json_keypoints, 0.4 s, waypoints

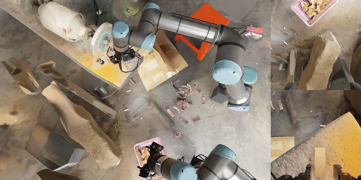R 678 -65 543, -2 8 -100, 70 71 4, 39. L 376 360 677, 44 0 -90, 0 100 0, 87. Camera 410 376 1716, 11 -26 -96, -92 -40 0
{"right": {"points": [679.9, -74.9, 662.3, 657.1, -86.3, 541.4, 698.1, -44.5, 544.0]}, "left": {"points": [322.9, 360.1, 784.9, 376.0, 413.4, 677.1, 375.6, 306.0, 677.2]}}

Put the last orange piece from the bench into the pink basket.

{"right": {"points": [678.2, -71.7, 617.2, 655.0, -83.4, 496.4, 696.0, -41.6, 498.7]}, "left": {"points": [322.9, 360.1, 784.9, 376.0, 413.5, 677.1, 375.6, 306.0, 677.2]}}
